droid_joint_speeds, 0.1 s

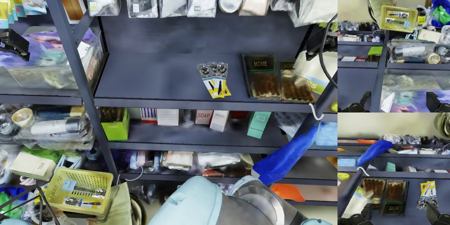R joints 44 -126 111 -96 -71 -41, 374 -387 619, 47 -1 -88, 1 100 -1, 88. L joints 73 -127 113 -104 -82 -15, 372 383 617, 48 0 -87, 1 100 0, 87. Camera -112 -6 958, 67 0 -75, 0 -100 0

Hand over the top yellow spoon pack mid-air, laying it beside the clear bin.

[0.27, 0.11, 0.07, -0.22, -0.15, 0.27, 0.32, 0.00, 0.00, 0.00, 0.00, 0.00, 0.00, 0.00]
